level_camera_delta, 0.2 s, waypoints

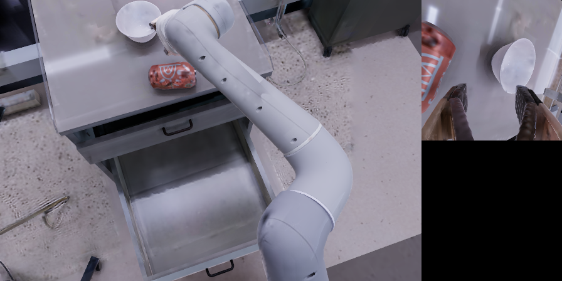R -123 713 555, -40 77 50, -48 -64 60, 55. Camera 829, 0 93 36, 100 0 0

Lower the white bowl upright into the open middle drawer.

R472530537500500500499
